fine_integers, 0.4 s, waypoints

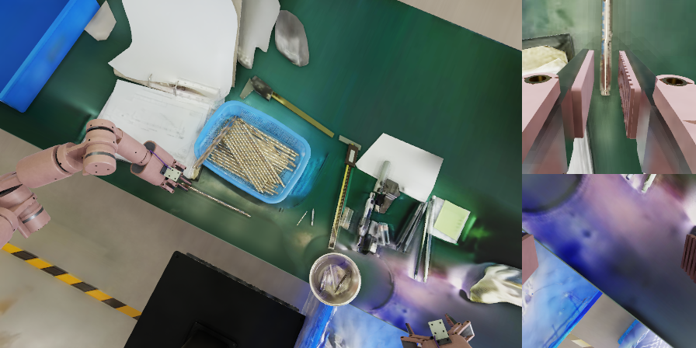R 393 -437 134, 32 0 -95, 65 -73 22, 81. L 441 250 21, 0 -37 -93, -100 -1 0, 15. Camera 354 -33 1045, 20 10 -98, 44 -90 0
39290,-43735,13350,27740,11043,4520,8140,44052,25007,2088,20231,-20017,3914,1512

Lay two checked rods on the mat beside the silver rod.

39290,-43735,13350,27740,11043,4520,8140,44097,24968,3073,20342,-19934,3947,1404
